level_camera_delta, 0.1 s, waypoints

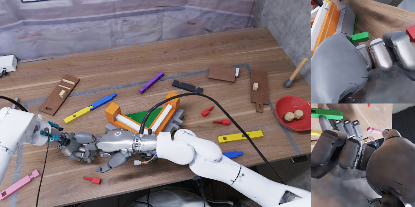R -192 738 271, -59 74 -33, 66 21 -72, 25, tips -31 -140 247, -30 -176 249, -8 -135 151, 11 -139 143, 32 -146 135. L -166 813 380, 100 10 -2, -10 99 -9, 10, tips -19 157 236, -18 174 237, 0 141 147, 18 145 139, 35 150 128. Camera 883, 0 83 56, 100 0 0

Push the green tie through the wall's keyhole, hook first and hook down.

R500501500500500500499t500500500i500500500 L511500515499501499490t500500500i500501500
